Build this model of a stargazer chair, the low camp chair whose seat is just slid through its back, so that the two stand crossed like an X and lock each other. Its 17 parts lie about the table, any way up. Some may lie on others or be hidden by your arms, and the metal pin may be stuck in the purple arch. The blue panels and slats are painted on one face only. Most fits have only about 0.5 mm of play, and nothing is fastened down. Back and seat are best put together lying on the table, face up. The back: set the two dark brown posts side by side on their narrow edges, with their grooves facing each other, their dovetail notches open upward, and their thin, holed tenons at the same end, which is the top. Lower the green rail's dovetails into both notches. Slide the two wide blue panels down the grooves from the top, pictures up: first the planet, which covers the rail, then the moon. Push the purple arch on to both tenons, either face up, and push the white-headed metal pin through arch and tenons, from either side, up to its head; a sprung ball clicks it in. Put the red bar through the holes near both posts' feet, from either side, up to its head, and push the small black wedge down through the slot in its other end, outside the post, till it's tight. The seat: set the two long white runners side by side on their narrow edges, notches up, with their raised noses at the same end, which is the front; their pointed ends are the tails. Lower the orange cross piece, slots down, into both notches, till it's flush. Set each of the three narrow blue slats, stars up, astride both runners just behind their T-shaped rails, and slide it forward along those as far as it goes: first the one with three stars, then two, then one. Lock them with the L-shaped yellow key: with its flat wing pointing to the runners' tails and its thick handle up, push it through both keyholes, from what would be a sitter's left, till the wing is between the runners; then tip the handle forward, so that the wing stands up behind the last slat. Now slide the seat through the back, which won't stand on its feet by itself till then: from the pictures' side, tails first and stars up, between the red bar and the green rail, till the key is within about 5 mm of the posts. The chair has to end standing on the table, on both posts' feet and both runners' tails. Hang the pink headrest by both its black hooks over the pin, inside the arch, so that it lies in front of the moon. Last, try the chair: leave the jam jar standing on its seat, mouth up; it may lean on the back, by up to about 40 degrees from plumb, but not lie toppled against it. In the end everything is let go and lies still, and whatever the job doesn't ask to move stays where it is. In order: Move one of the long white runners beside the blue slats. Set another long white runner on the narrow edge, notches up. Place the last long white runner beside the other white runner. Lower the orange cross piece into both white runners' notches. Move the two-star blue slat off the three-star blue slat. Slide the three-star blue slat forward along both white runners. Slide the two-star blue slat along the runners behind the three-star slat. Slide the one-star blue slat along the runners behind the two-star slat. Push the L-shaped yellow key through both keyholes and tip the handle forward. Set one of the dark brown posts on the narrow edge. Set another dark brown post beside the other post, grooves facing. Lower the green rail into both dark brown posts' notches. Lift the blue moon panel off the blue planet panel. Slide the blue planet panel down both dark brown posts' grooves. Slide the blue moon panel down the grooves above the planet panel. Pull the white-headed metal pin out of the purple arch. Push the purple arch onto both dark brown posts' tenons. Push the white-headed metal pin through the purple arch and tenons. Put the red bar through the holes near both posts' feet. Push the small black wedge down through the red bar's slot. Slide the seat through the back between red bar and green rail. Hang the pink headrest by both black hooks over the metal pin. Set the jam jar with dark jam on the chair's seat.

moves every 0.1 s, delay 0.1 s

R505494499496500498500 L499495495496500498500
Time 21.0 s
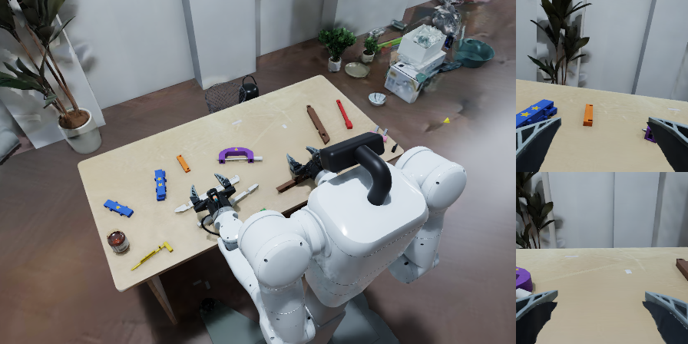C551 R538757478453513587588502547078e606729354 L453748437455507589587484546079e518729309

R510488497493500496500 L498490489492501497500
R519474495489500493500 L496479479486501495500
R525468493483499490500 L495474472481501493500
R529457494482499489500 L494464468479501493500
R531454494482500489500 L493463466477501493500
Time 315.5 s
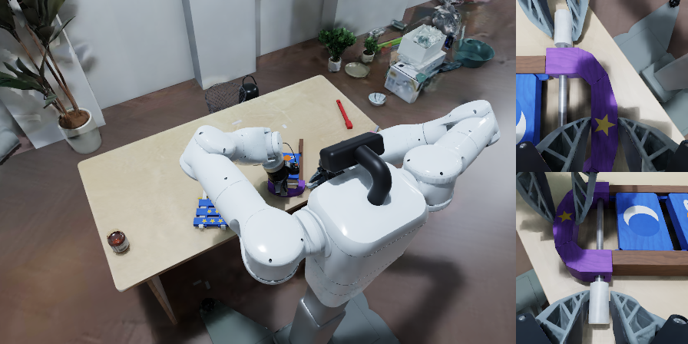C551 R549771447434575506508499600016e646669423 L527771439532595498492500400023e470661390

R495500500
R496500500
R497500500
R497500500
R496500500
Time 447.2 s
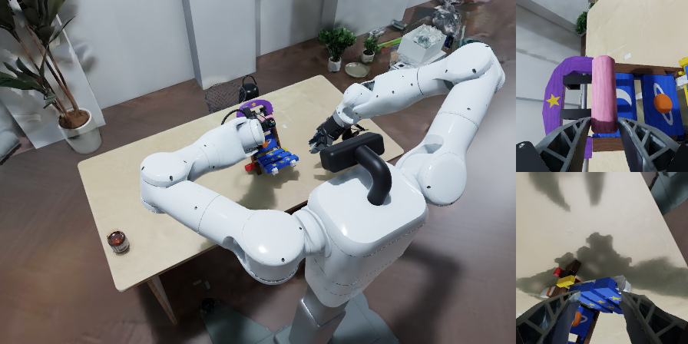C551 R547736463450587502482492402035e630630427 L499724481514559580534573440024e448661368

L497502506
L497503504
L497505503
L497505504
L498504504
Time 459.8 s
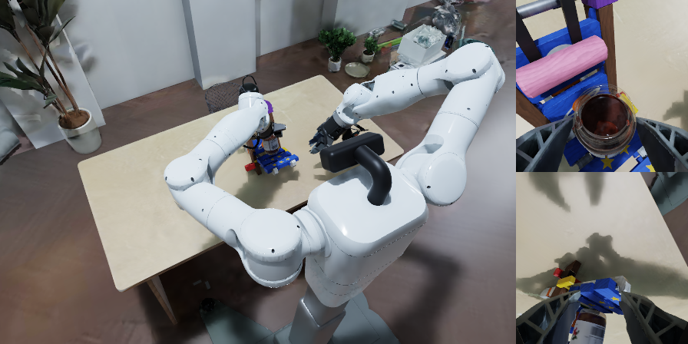C551 R547736463450587502482492402035e630630427 L511737476524587543597477492055e459676379

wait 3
L499500500499501500490
L499500501498501502490
L499501502497501503490
L501501501497502503490e506484509
L499503502e504484507
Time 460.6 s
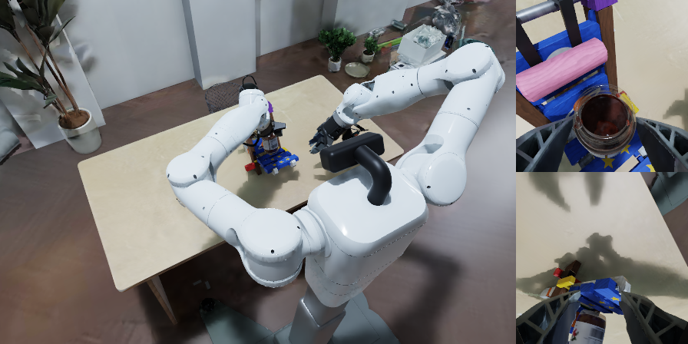C551 R547736463450587502482492402035e630630427 L511737476523589540597479491055e460674381

L497504504
L498506502
L498507502
L498508502e503492504
L499508501e503490504
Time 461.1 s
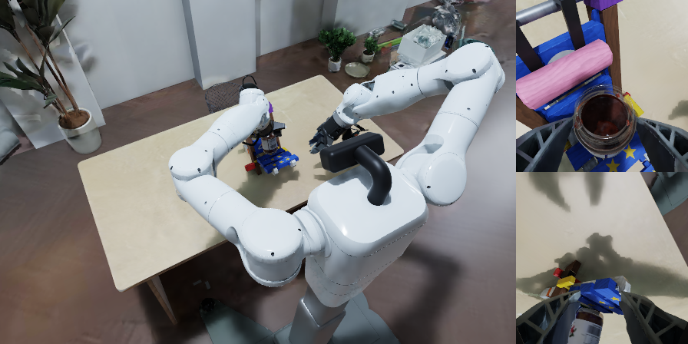C551 R547736463450587502482492402035e630630427 L510740478523589540597479491055e461671382

L498505500
L500505499
L501505498
L501506498
L502505498e501492502
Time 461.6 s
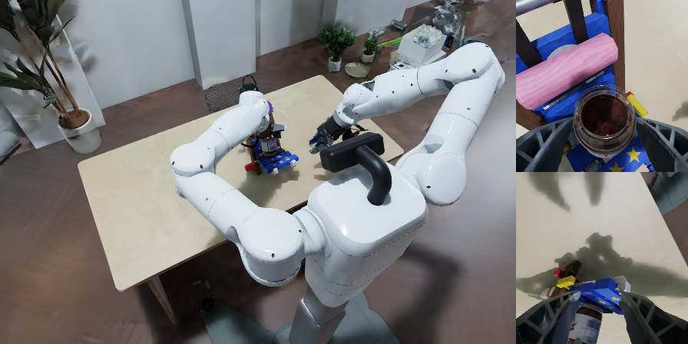C551 R547736463450587502482492402035e630630427 L510741478522589540598480491055e461669383

L501505498e501490502
L500504497
L501504497
L501504497
L501504497
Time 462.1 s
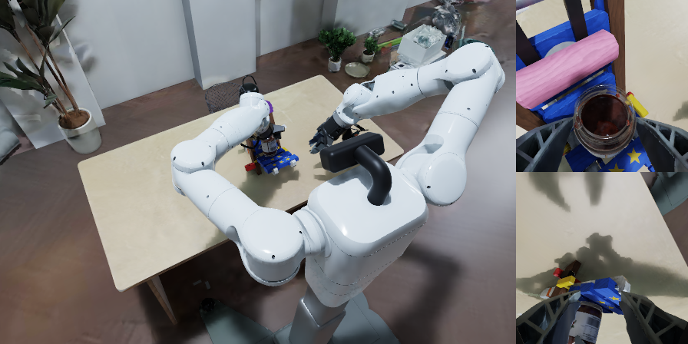C551 R547736463450587502482492402035e630630427 L510742478522589541597480491055e462667384

L501504497
L501504497
L500500500500500500490
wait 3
L499501501498500499490
L499501502495500497490
L498501503494500497490
L499501503494500497490
L499502503494500497490e511492509
L498502503495500497490e512490509
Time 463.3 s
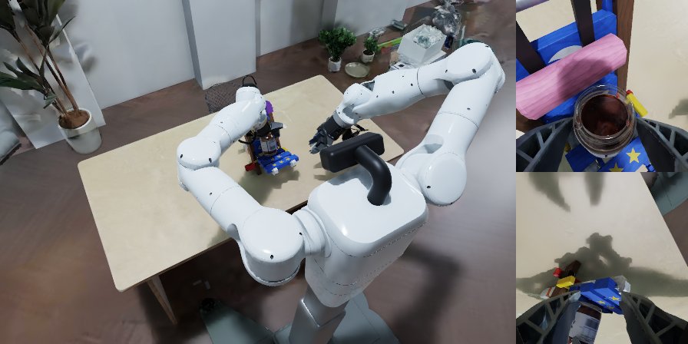C551 R547736463450587502482492402035e630630427 L509742479527591532596473493055e465666386

L498501502495500498490
L498501502494500497490
L498501501496500498490
L499501501
hold
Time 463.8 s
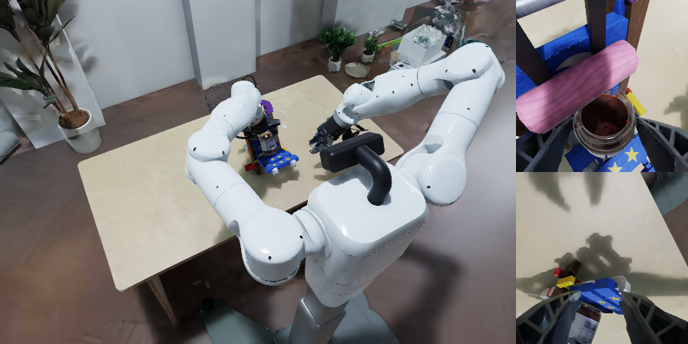C551 R547736463450587502482492402035e630630427 L509743480531592526595470495055e470665389

hold
L500501500500500500516
L500501500500500500516
L499500500500500500513
L499499501
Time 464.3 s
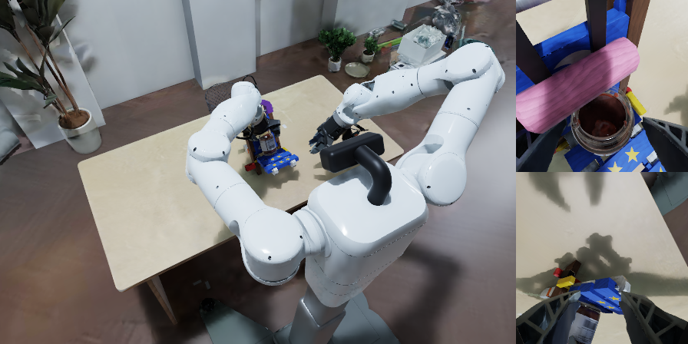C551 R547736463450587502482492402035e630630427 L509743480531592525595470495069e470665390

L499499502
L500499501
L500499501
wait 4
L499497498
L499495497
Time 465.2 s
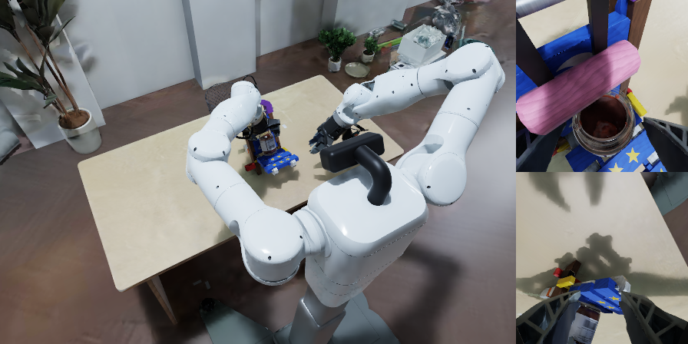C551 R547736463450587502482492402035e630630427 L509743480531592526595470495069e469664389

L497491495
L496488494e493482496
L493483491e490477493
L489479489
L486475484
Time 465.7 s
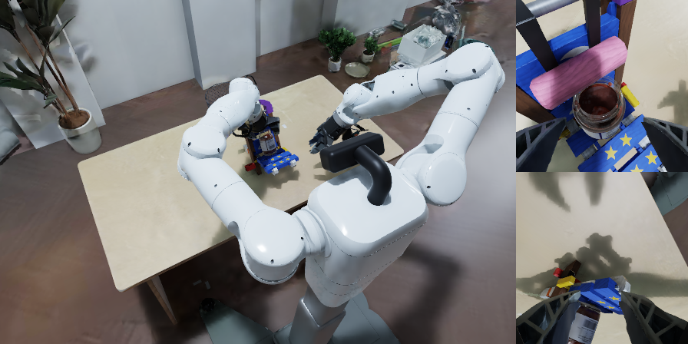C551 R547736463450587502482492402035e630630427 L506734475531592526595469495069e463656385

L485474478
L481479474
L480485473e479478475
L483490477e485480479
L485493480
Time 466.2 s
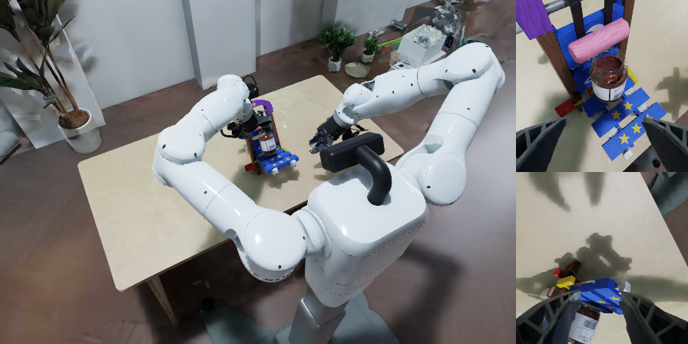C551 R547736463450587502482492402035e630630427 L499726464531592526595470495069e455649376

L488496482
L490498484
L491498487
L492499490e497488491
L494500493e501487495
